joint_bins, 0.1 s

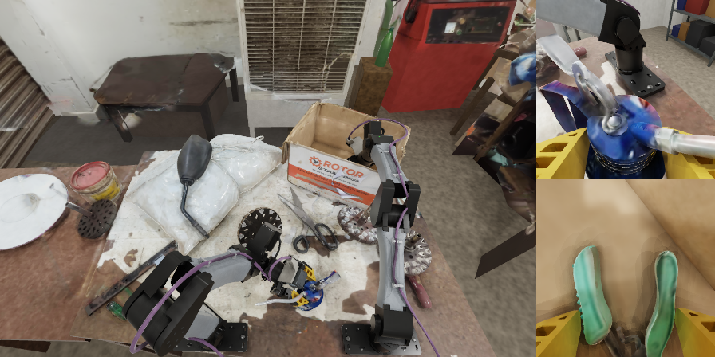R joints -6 155 146 -56 0 -30, 610 -290 35, 43 -4 -90, 37 -90 22, 69. L joints -36 80 26 -4 69 59, 101 -34 100, -39 -87 -31, -90 43 -6, 51. Camera -106 60 840, 62 2 -78, 2 -100 -1

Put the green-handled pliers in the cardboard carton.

128 129 130 127 128 128 78 128 129 129 124 128 131 28
